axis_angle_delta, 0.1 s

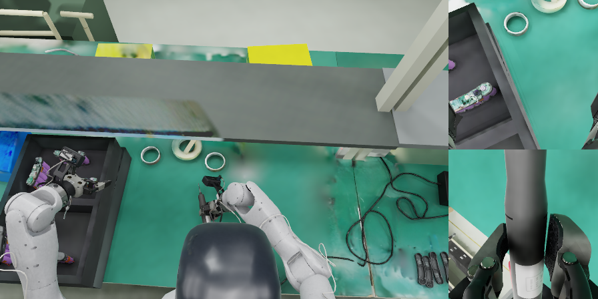R 420 85 115, -5 59 -81, 20 -79 -58, 35. L 456 438 388, 74 -32 -59, -40 -92 -2, 121. Camera 42 -7 1376, 47 2 -88, 5 -100 0

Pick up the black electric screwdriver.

right position: 2.4 2.4 2.0; rotation: 0.85 0.37 -0.37 11.1; gripper: 0.0
